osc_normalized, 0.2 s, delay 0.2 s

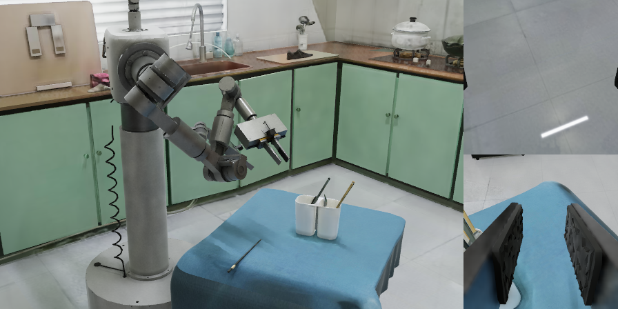R 417 -349 298, 28 -80 -53, -96 -28 -8, 25. L 565 427 -18, 75 2 -66, -1 -100 -4, 94. Base. Camera -248 -1911 930, 28 90 -34, 95 -30 0

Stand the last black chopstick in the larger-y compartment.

[-0.104, -0.053, -0.302, 0.263, 0.079, -0.091, 0.46, 0.000, 0.000, 0.000, 0.000, 0.000, 0.000, -1.00, 0.000, 0.000, 0.000]
